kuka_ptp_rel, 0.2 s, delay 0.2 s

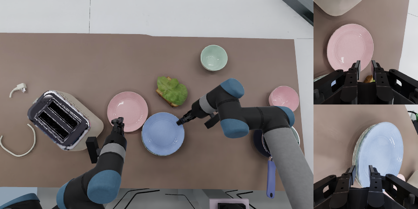R joints -176 -71 95 -91 -59 143, 489 -118 73, -36 49 -79, -43 66 61, 26. L joints -240 -89 129 -149 -57 211, 465 141 187, 60 4 -80, 80 6 60, 22. Camera 441 5 875, 15 -1 -99, 2 -100 1

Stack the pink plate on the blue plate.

R: PTP_REL {A1 -1.33, A2 0.39, A3 -3.95, A4 3.90, A5 -1.15, A6 -1.90}
R: GRIP(25.9)
L: PTP_REL {A1 -3.63, A2 2.53, A3 4.36, A4 -4.53, A5 0.95, A6 -4.24}
L: GRIP(22.2)
